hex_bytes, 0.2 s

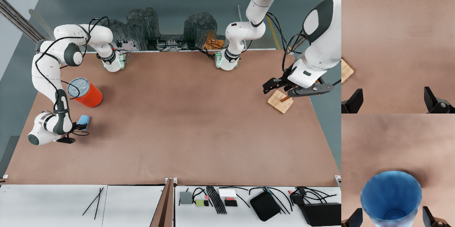R -726 1017 282, 7 87 49, -99 0 13, 89. L 464 566 307, 6 100 1, -99 7 -9, 89. Camera 1067, -2 94 34, 100 2 0

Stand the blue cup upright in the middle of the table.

81C803837800800800000800800800800800800000
